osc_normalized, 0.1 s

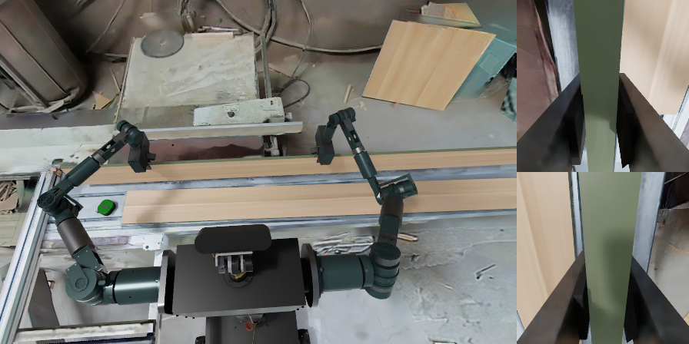R 553 -366 165, -1 2 -100, 100 0 -1, 15. L 552 415 191, -1 2 -100, -100 0 1, 15. Camera -120 -41 1328, 47 -3 -88, -6 -100 0

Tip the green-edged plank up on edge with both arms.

[0.001, 0.023, -0.002, 0.000, 0.000, 0.000, 1.00, 0.003, 0.025, -0.009, 0.000, 0.000, 0.000, 1.00]
